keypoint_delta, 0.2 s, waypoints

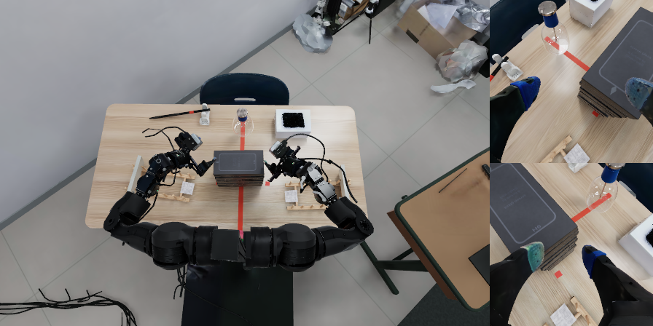R 81 986 366, -58 63 51, 66 0 75, 43. L -151 969 393, 65 56 51, 62 1 -79, 95. Camera 1210, -1 94 33, 100 1 0

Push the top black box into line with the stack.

R509491526457482473529482548 L500500501502501493498501502
